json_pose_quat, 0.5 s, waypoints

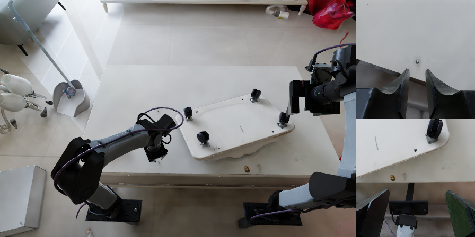R 277 -358 303, 46 -1 -89, -1 -100 0, 87. L 204 151 44, 19 9 -98, 45 -89 0, 25. Camera -112 49 849, 54 2 -84, 2 -100 -1
{"right": {"position": [0.277, -0.358, 0.303], "rotation": [0.001, 0.971, -0.007, 0.238], "gripper": 0.087}, "left": {"position": [0.204, 0.151, 0.044], "rotation": [0.024, -0.968, -0.228, -0.102], "gripper": 0.025}}

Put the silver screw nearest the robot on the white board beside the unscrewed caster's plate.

{"left": {"position": [0.202, 0.151, 0.013], "rotation": [0.028, -0.968, -0.228, -0.100], "gripper": 0.024}}
